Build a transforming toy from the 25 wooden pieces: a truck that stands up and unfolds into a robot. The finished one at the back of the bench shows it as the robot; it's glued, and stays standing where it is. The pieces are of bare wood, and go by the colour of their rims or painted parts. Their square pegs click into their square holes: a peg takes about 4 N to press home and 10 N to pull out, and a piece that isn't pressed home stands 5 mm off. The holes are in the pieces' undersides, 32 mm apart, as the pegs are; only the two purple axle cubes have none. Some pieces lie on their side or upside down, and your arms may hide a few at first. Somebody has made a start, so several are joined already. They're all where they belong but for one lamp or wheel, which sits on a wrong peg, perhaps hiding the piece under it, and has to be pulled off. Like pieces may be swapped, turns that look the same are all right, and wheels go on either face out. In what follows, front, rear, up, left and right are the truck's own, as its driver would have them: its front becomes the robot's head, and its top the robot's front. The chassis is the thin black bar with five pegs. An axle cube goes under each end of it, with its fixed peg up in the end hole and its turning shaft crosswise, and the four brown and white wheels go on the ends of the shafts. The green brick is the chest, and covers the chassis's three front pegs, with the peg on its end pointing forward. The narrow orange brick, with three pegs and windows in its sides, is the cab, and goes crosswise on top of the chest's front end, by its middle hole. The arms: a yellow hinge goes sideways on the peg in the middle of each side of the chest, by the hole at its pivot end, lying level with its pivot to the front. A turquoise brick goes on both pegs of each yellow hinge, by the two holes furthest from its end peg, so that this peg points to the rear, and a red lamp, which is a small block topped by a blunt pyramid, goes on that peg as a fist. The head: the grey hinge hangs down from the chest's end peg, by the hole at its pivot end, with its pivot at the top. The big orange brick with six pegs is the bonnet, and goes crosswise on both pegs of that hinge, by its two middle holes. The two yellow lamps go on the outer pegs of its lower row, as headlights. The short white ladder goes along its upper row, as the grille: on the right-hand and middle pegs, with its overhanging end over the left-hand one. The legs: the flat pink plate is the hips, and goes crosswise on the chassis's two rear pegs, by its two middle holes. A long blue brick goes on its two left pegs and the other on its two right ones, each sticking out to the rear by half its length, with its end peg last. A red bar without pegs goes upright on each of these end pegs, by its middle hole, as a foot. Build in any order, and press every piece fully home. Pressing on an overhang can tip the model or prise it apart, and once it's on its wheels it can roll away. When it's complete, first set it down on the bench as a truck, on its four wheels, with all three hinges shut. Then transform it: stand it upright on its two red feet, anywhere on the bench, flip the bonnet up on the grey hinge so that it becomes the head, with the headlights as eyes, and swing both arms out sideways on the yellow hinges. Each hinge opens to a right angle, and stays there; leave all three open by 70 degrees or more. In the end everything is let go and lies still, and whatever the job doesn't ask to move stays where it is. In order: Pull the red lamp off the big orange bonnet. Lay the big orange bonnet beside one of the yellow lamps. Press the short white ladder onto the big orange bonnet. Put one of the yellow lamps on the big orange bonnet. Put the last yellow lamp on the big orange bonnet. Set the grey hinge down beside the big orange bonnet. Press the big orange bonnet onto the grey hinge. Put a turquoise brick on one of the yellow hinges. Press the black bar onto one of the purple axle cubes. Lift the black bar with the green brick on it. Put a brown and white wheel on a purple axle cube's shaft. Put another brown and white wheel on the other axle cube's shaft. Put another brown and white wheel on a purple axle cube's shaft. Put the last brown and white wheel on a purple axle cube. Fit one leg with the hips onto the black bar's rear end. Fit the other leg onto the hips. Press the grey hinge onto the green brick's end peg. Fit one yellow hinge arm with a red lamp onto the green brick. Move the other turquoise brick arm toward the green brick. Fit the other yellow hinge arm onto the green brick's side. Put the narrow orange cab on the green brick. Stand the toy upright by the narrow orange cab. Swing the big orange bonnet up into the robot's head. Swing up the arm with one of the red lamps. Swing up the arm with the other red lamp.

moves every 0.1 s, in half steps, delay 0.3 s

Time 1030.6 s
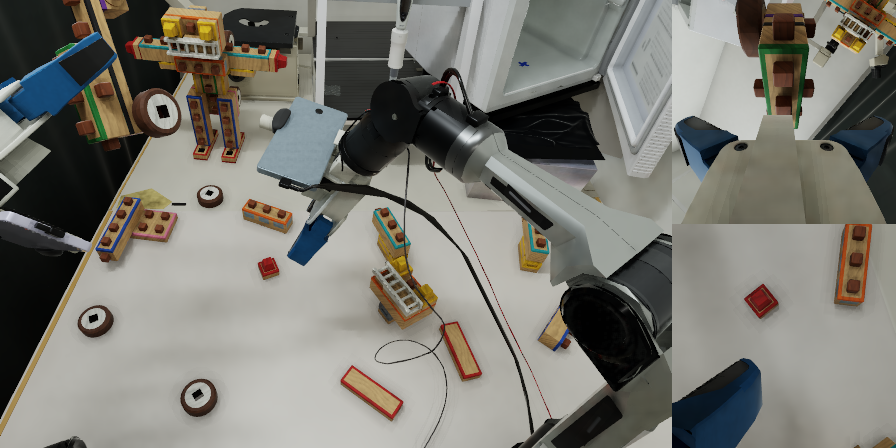C548 R493635362458589518528494596076 L437563361536489593421549536029

R439540461496486495500 L491420469520492502490
R434546455497484492500 L489408463524492504490
R448538462496488495500 L487426470520492502490
R448538460498488494500 L491428466518494501490
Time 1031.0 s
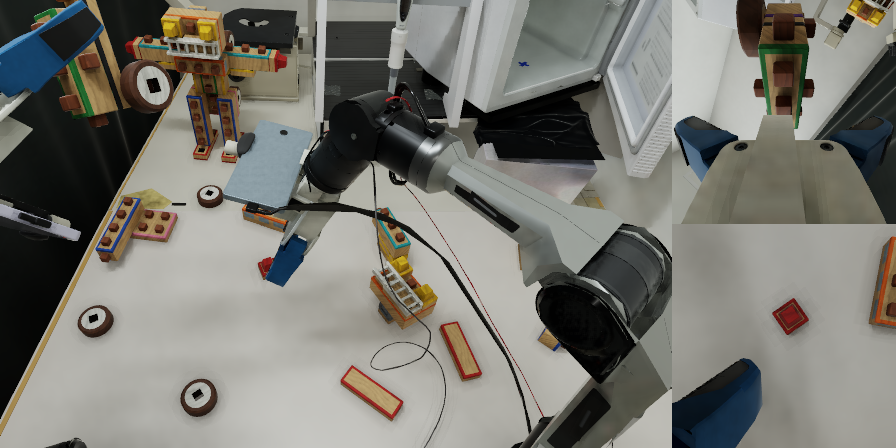C548 R485640356461591513521495598076 L438552357536482592419543540029

R446540454498486494500 L496422462520498500490
R442546446498484491500 L500410454523498500490
R453538456498486494500 L496430465520498500490
R454540455498486494500 L504432466519502498490
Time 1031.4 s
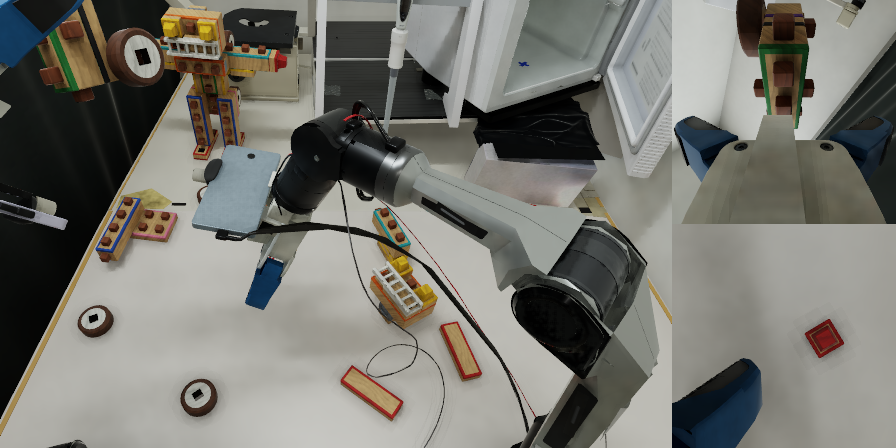C548 R478645349464593508514497599076 L440542352537475590418537544029

R452542446499486493500 L514428463518508496490
R449548438498484491500 L521418458519512495490
R458540449499486493500 L513438472515510496490
R461540447501486494500 L526458485508514497490
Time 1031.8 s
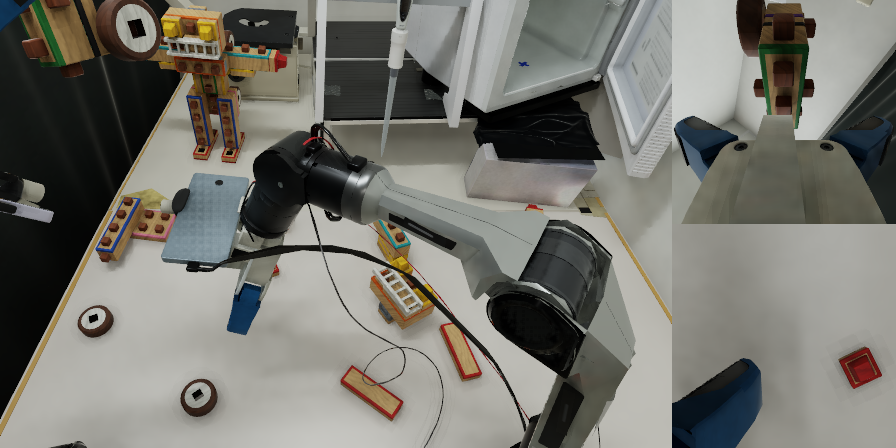C548 R471650341467594504507498600076 L443532346540467586419531550029

R461542441499486493500 L537468492505520496490
R458548434501484492500 L548468493502526496490
R465542446501486494500 L532474495502518496490
R468542444501486494500 L537480499499520496490
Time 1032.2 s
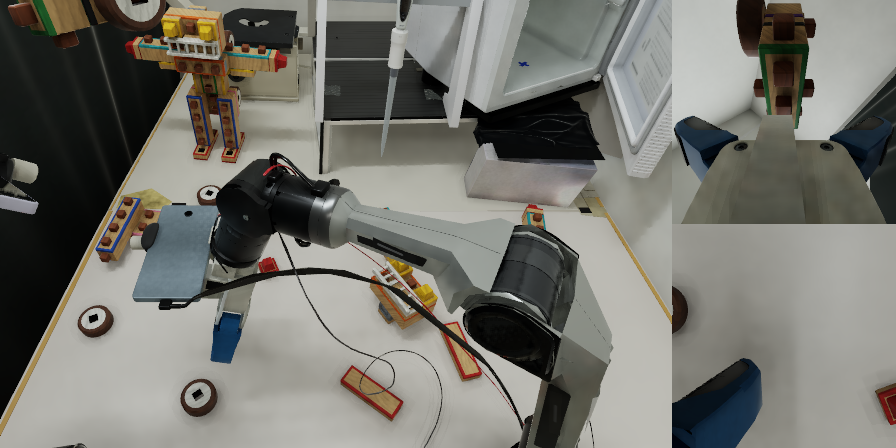C548 R466655334471596501500499600076 L447524341546461580423528557029

R466544438501486494500 L545486503498522497490
R469544441501486494500 L542488508496520495490
R475532456501490494500 L547490504496520495490
R483520478500494497500 L544488501498520497490
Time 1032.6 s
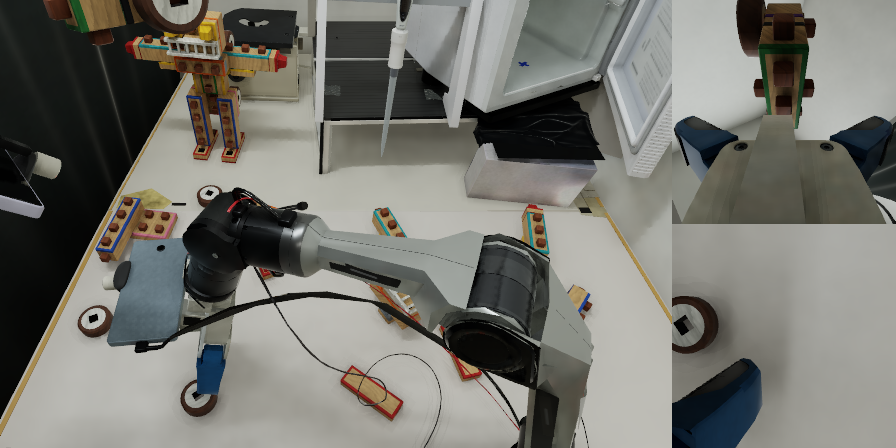C548 R462661324475597499492499600076 L458521338560462570435527571029

R488512491 L540488499498518497490
R495514494 L528488501499512496490
R499516493 L526488495499512496490
R499516493 L519486498499508496490
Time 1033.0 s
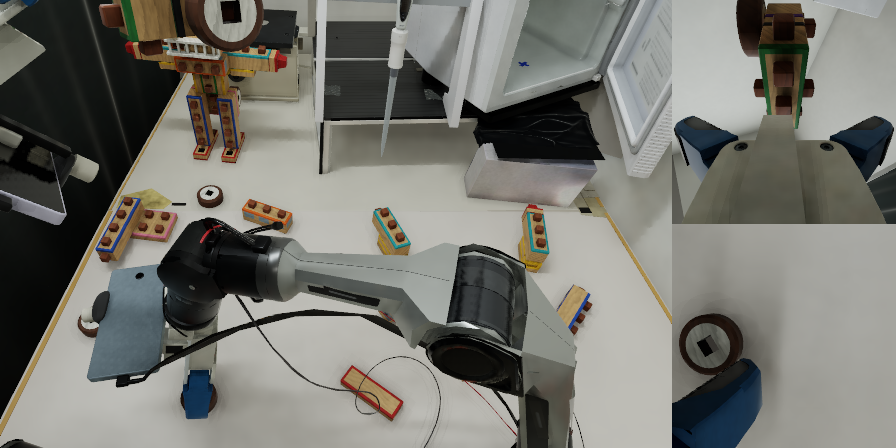C548 R458663318477597498487499599076 L468521337571464561447529579029

R501514494 L512486503499504496490
R499510496 L508486504501504494490
R499506496 L505486506499502496490
R498504497 L503488508
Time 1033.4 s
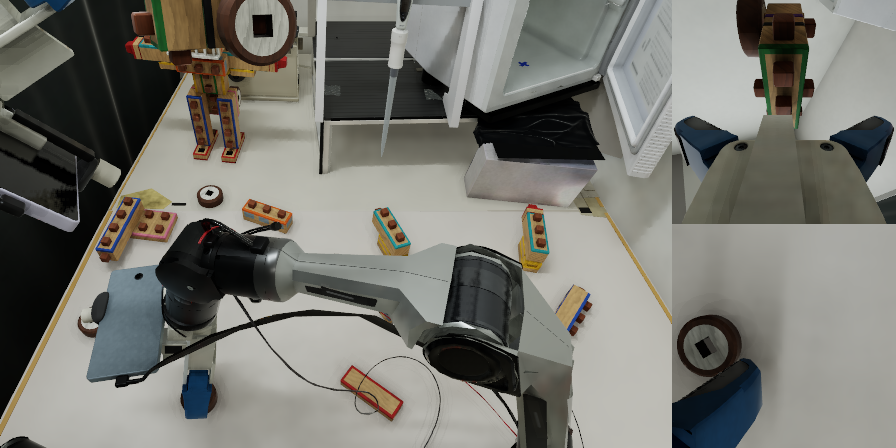C548 R458664318478597498487499599076 L474521334577465554455530584029

L507488505500502497490
L505488506500502497490
L500488510
L496488508
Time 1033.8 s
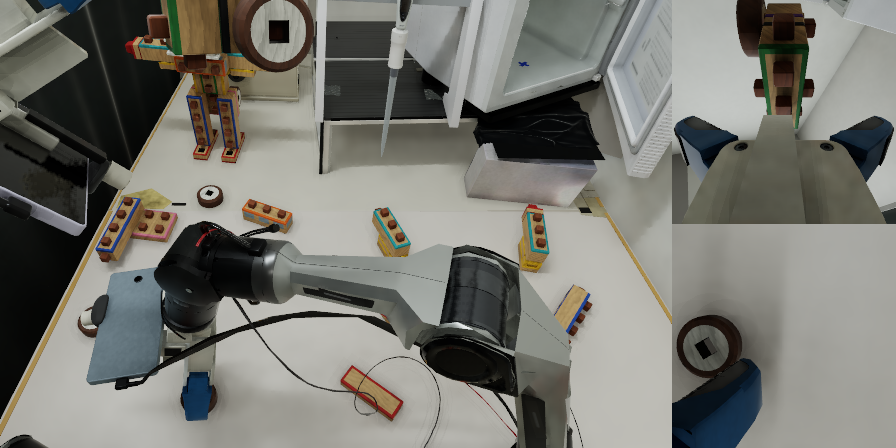C548 R458665318478598498487499599076 L477521333579465550459530586029

L493488508
L492488509501496494490
L492488509501496494490
L490488510501496494490
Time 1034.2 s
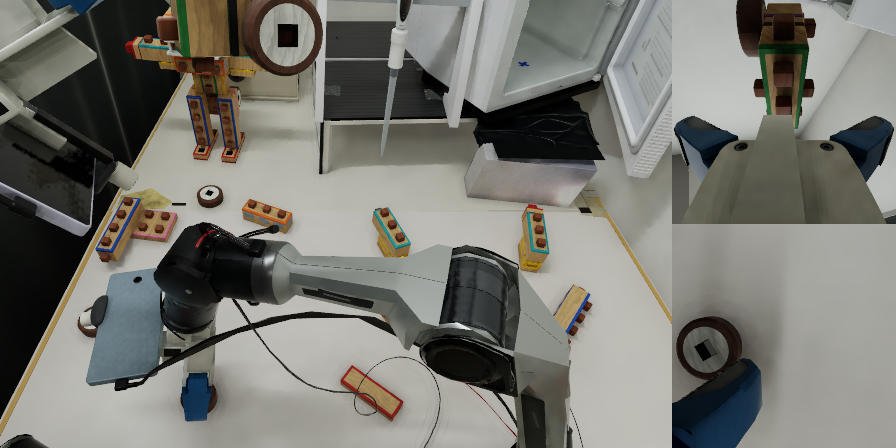C548 R458665317478598498487499599076 L479521333580466549460530587029

L489490511499496496490
L493494511
L495496507
L495496504
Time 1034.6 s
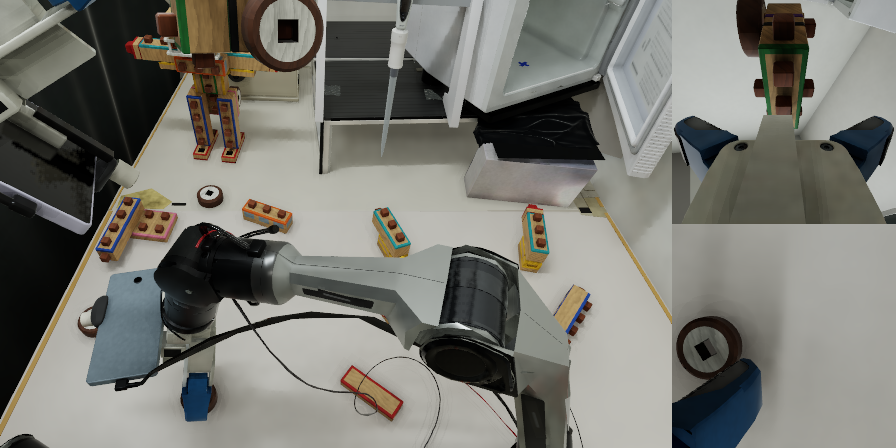C548 R458665317478598498487499599076 L479521332580464549460530587029

L497496500
L499498498
hold
hold
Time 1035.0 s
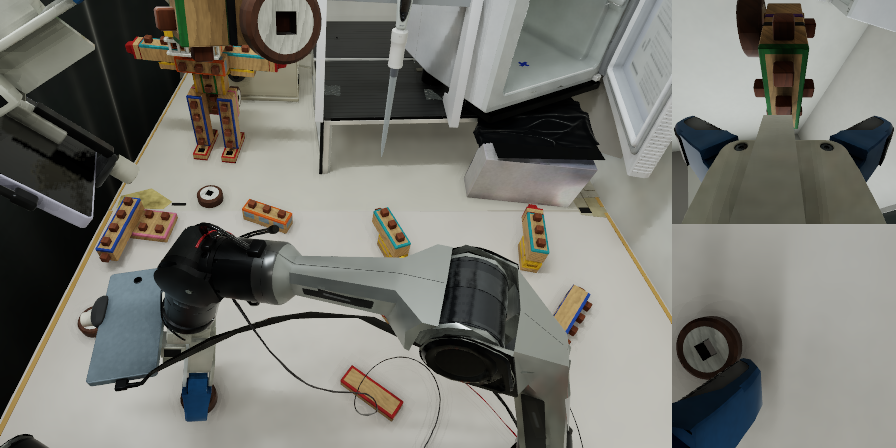C548 R458665317478598498487499599076 L478520334579464550460531586029

hold
R498518501501500502500
R498534501502498503500
R497536502
R494532502
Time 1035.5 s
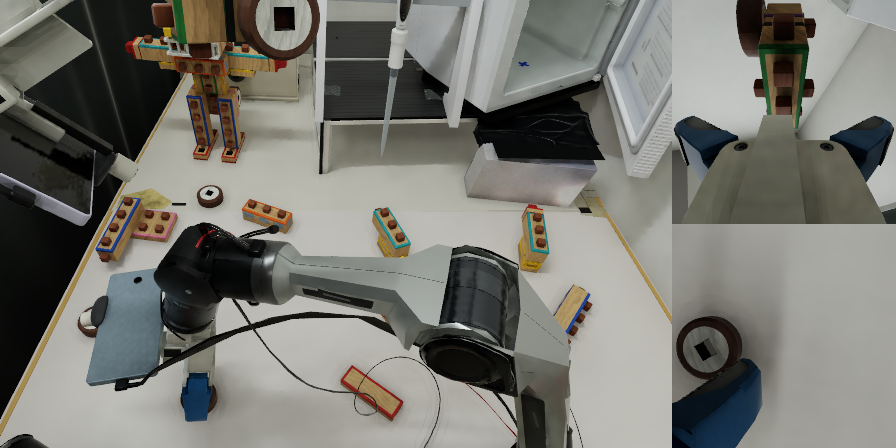C548 R458666317478598498487499599076 L478520334579463550460531586029

R492526503
R494522502
R496520501
R496516501
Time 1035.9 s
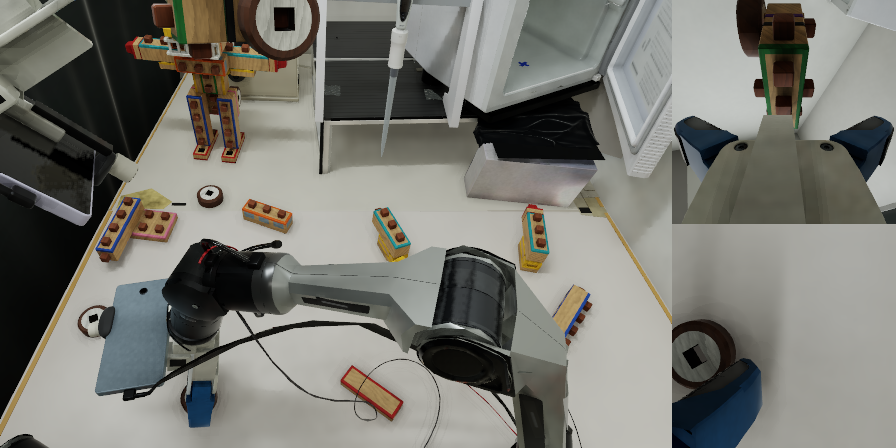C548 R458671317477597499487498599076 L478520334579464550460531586029

R496516501
R496516501
R498516501
R498510501
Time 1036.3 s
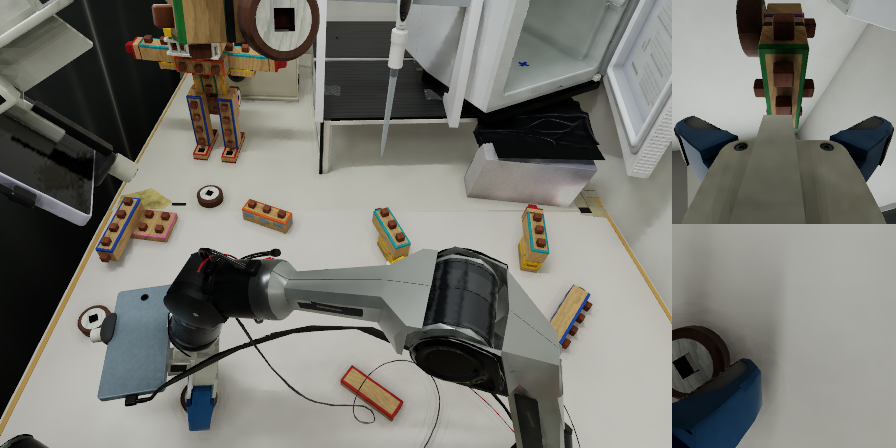C548 R457675317477597499486498599076 L478520334579464550460531586029

R498504501
hold
hold
hold
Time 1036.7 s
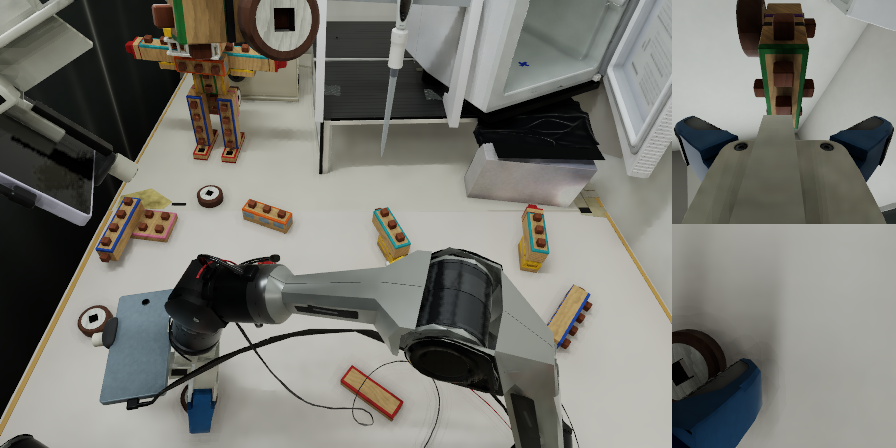C548 R457677317477597499486498599076 L478520334579464550460531586029

R498500501501500502460
R498500501501500502460
R500500500500500500460
R500498500500500500460
R500498500500500500460
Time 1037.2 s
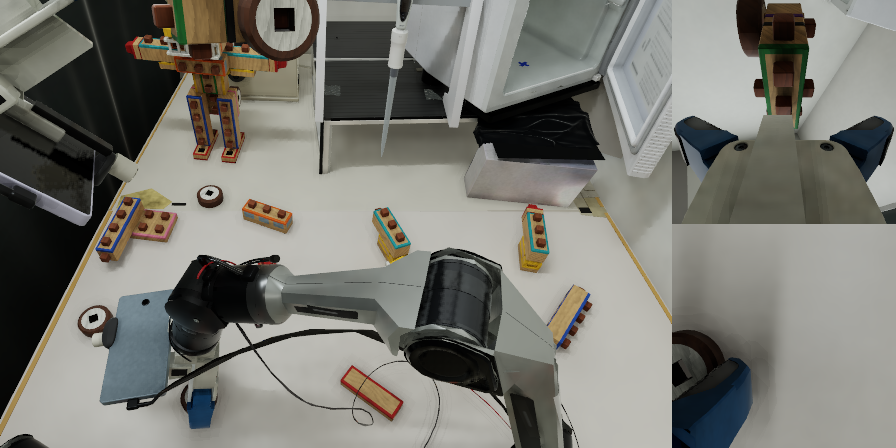C548 R457677318477597499486498599055 L478520334579464550460531586029

R500498500500500500460
hold
hold
R501474502
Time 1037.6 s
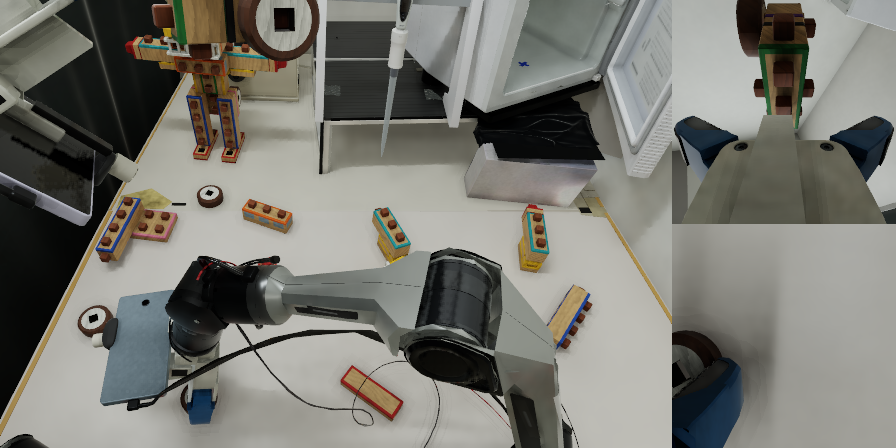C548 R457678318477597499486498599048 L478520334579464550460531586029

R502450503
R511434524500502503490
R519426546501504507490
R520432555501504507490
R527438563501506507490
R531442562500506510490
